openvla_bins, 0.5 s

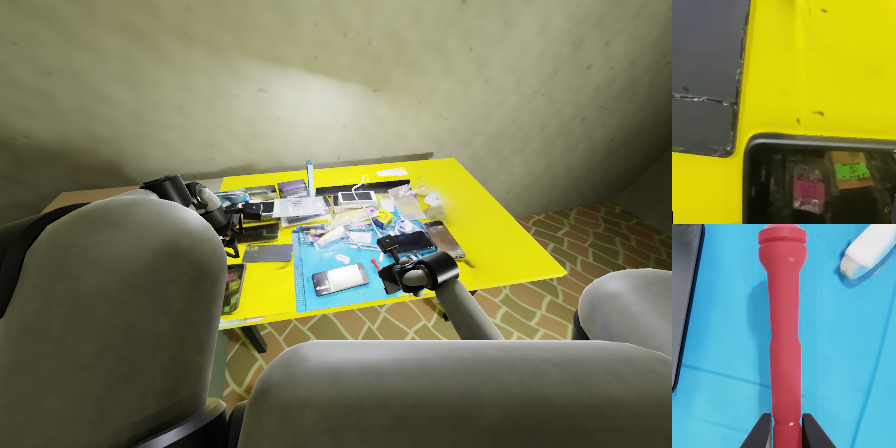R 146 157 691, -22 28 93, 91 -30 30, 11. L -266 52 639, 21 67 71, 15 70 -70, 79. Base. Camera 626, 1 -70 -71

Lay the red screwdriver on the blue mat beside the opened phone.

129 132 134 129 129 129 13 128 128 128 128 128 128 220 128 128 128
